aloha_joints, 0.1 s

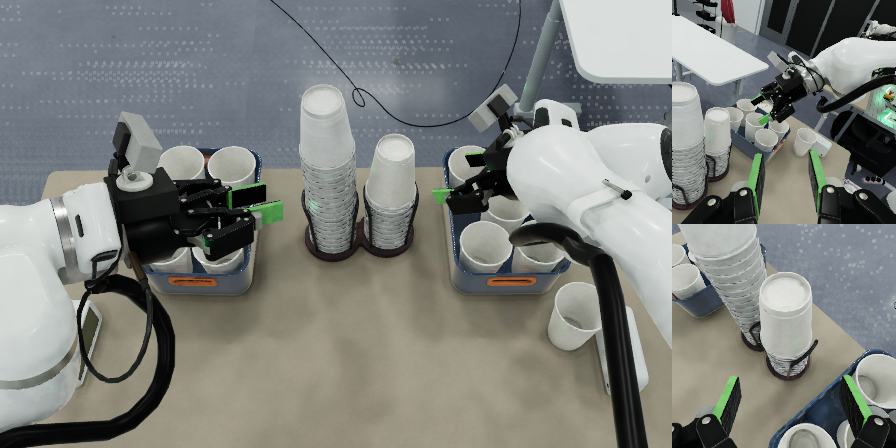R joints 18 -3 -2 -123 59 147 -76, 612 -175 253, 45 61 -65, 77 -63 -5, 89. L joints -43 -38 12 -139 -72 151 69, 427 85 455, 41 -87 -26, -81 -48 33, 44. Camera 0 -4 1058, 55 1 -83, 0 -100 -2
[-0.754, -0.668, 0.205, -2.432, -1.262, 2.643, 1.196, 0.49, 0.310, -0.051, -0.034, -2.150, 1.034, 2.561, -1.329, 1.00]

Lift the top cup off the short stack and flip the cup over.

[-0.754, -0.668, 0.205, -2.432, -1.262, 2.643, 1.196, 0.49, 0.325, 0.045, -0.036, -2.034, 1.283, 2.523, -1.602, 1.00]
